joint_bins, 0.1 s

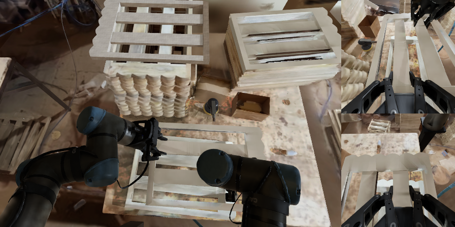R joints -12 -111 -92 -89 84 169, 265 7 126, 0 -40 -92, -100 0 0, 50. L joints -76 -80 -135 -63 57 106, 371 255 125, 0 -58 -81, -100 0 0, 50. Camera 194 203 829, 40 4 -91, 5 -100 -2

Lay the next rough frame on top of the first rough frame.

129 126 130 129 128 129 31 130 128 127 128 128 131 30
